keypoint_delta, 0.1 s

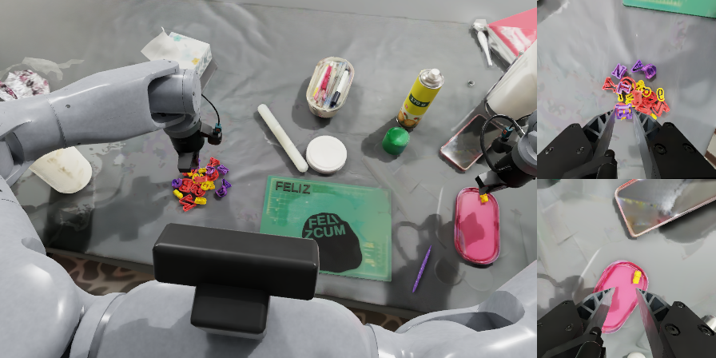R 494 797 347, 0 100 -1, 96 0 28, 30. L -175 799 422, 0 100 -1, -3 -1 -100, 24. Camera 864, 0 90 43, 100 0 0

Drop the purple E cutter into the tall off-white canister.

R460485504498501497504500509 L461474500510500508493499497
